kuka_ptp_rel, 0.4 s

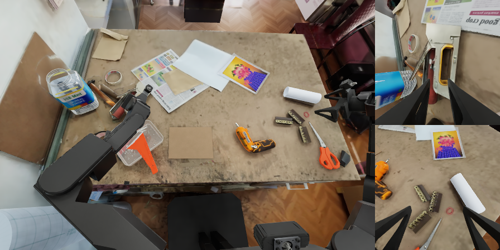R joints -49 57 19 -68 -82 49 83, 612 -429 157, 46 46 -76, 71 -71 0, 99. L joints 89 -50 -108 84 57 18 -55, 707 383 73, 61 33 -72, -32 -72 -61, 33. Torso joints 20. Base. Camera 292 190 765, 39 -6 -92, -7 -100 4

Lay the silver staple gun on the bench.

L: PTP_REL {A1 0.00, A2 0.04, A3 0.08, A4 -0.28, A5 -0.32, A6 -0.10, A7 0.02}
L: GRIP(33.9)
